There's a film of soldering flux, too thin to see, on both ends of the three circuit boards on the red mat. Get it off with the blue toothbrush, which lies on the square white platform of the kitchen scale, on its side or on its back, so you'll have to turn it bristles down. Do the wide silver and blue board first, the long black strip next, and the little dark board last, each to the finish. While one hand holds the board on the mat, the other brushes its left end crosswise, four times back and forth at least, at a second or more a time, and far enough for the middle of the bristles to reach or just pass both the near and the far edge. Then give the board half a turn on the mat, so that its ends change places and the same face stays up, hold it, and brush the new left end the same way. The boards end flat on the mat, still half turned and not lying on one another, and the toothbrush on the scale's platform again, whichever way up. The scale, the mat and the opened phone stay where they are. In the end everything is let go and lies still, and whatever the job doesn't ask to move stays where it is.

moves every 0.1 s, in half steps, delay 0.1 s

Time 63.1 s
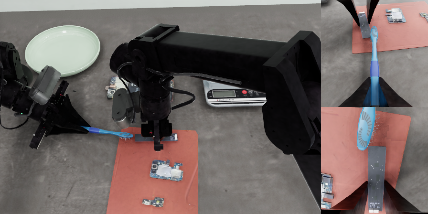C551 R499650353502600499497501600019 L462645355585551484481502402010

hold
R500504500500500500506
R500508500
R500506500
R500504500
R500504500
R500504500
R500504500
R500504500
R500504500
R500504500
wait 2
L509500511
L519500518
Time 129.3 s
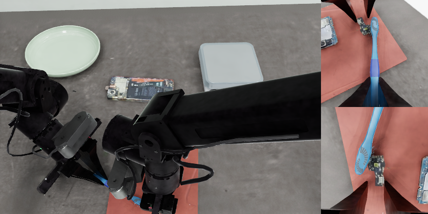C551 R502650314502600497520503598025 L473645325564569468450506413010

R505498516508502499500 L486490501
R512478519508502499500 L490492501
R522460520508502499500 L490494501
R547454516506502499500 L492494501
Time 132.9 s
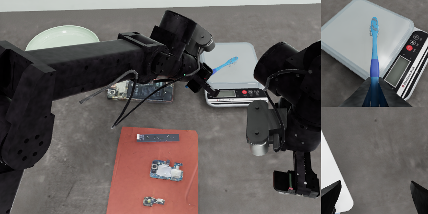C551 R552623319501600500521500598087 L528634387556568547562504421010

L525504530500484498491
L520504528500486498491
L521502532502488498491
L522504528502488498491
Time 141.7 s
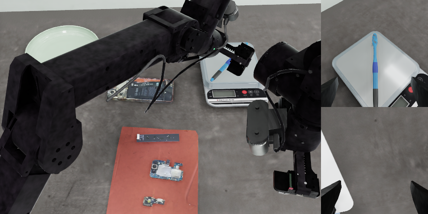C551 R552623319501600500521500598087 L536621393547565560576504435087

hold
hold
hold
hold
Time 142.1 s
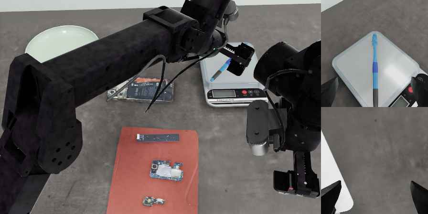C551 R552623319501600500521500598087 L536621393547565560576504435087

done
